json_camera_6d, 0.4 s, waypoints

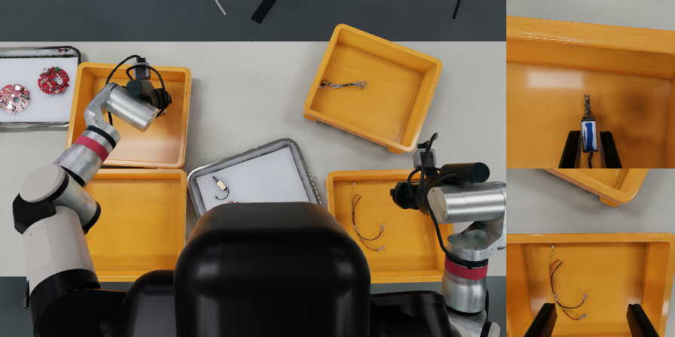R 389 60 829, 3 0 100, 100 0 -3, 65. L -301 -210 1003, -5 -27 96, 99 -13 2, 14. Camera 998, 0 -15 -99
{"right": {"position": [0.389, 0.060, 0.829], "rotation": [0.004, -1.000, 0.003, 0.999, 0.004, -0.032], "gripper": 0.065}, "left": {"position": [-0.301, -0.210, 1.003], "rotation": [-0.118, -0.954, -0.277, 0.992, -0.128, 0.018], "gripper": 0.014}}

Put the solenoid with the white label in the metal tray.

{"right": {"position": [0.389, 0.060, 0.829], "rotation": [0.004, -1.000, 0.003, 0.999, 0.004, -0.032], "gripper": 0.065}, "left": {"position": [-0.275, -0.199, 0.923], "rotation": [-0.115, -0.955, -0.275, 0.992, -0.125, 0.019], "gripper": 0.000}}
